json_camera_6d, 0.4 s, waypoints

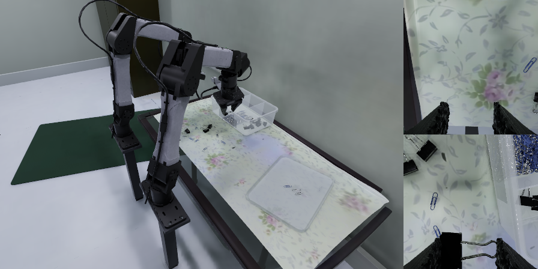R 106 -97 980, 6 60 80, 92 -33 19, 40. L -75 -191 1115, 2 80 59, 55 48 -68, 35. Camera 631, 0 -80 -59
{"right": {"position": [0.106, -0.097, 0.980], "rotation": [-0.379, -0.725, 0.575, 0.924, -0.334, 0.188], "gripper": 0.040}, "left": {"position": [-0.075, -0.191, 1.115], "rotation": [0.833, -0.345, 0.433, 0.553, 0.483, -0.678], "gripper": 0.035}}

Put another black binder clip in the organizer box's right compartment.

{"right": {"position": [0.207, -0.151, 1.004], "rotation": [-0.570, -0.606, 0.554, 0.801, -0.560, 0.211], "gripper": 0.000}, "left": {"position": [-0.100, -0.193, 1.112], "rotation": [0.786, -0.364, 0.500, 0.618, 0.463, -0.635], "gripper": 0.035}}
